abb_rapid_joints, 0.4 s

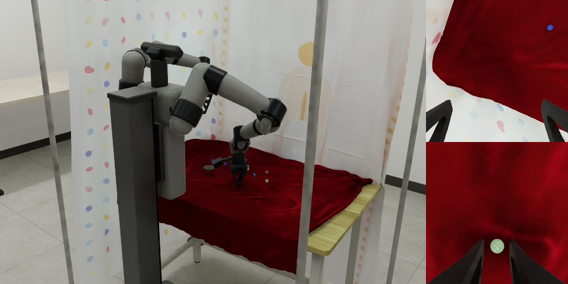R joints -53 49 -87 -114 -32 19 -60, 323 -102 16, 0 0 -100, 71 70 0, 25. L joints -87 31 -85 -58 32 49 -63, 532 258 228, 1 1 -100, -82 -57 -1, 89. Camera -1074 -1114 825, 73 60 -34, 64 -77 0
T_ROB_R: MoveAbsJ [-52.9,49.1,-86.9,-113.7,-32.0,19.1,-59.8], vmax, fine, tool0;
T_ROB_R: g_MoveTo 25.5;
T_ROB_L: MoveAbsJ [-87.1,30.8,-84.7,-58.3,31.7,48.8,-63.4], vmax, fine, tool0;
T_ROB_L: g_MoveTo 89.1;

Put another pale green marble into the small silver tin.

T_ROB_R: MoveAbsJ [-52.5,48.8,-86.9,-113.2,-32.1,19.5,-59.6], vmax, fine, tool0;
T_ROB_R: g_MoveTo 8.9;
